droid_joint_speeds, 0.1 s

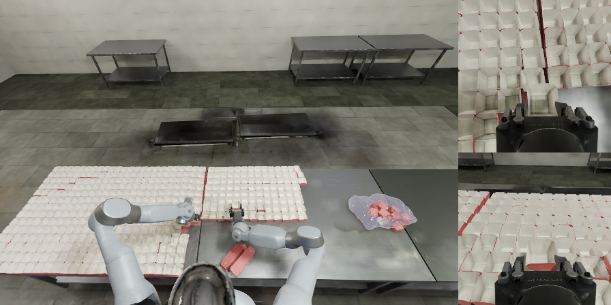R joints 0 60 -75 94 97 6 58, 619 -68 111, 82 6 -57, 7 -100 0, 51. L joints 134 56 -61 -101 -153 12 -33, 526 196 124, 34 -1 -94, -6 -100 -1, 51. Camera -47 -65 1322, 70 3 -72, 2 -100 -2

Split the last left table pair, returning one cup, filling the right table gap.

[-0.03, 0.06, 0.01, -0.12, -0.01, 0.01, 0.03, 0.53, 0.17, -0.01, -0.06, 0.11, 0.04, 0.00, -0.04, 0.52]
